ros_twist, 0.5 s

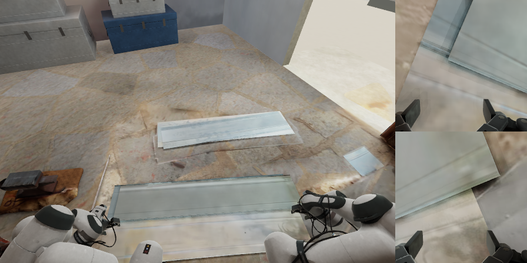R 328 -606 45, 8 21 -97, -38 -90 -23, 89. L 311 568 45, 10 -21 -97, 41 -88 23, 89. Camera -51 62 1292, 68 -4 -73, -6 -100 0

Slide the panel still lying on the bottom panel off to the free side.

right_twist: {linear: {x: 0.048, y: 0.027, z: 0.002}, angular: {x: 0.01, y: 0.00, z: -0.72}}
right_gripper: {position: 0.089}
left_twist: {linear: {x: 0.054, y: -0.082, z: 0.002}, angular: {x: 0.00, y: 0.01, z: 0.72}}
left_gripper: {position: 0.089}
